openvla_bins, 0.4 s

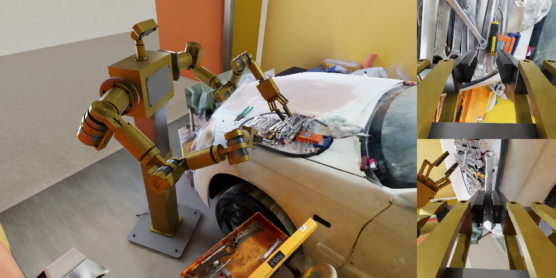R 224 -1 1175, 38 3 93, -22 97 6, 10. L 416 -121 1346, 56 82 7, 63 -37 -69, 31. Camera 787, 0 -83 -56

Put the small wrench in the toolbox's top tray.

102 203 91 64 119 70 0 160 152 134 159 128 136 85
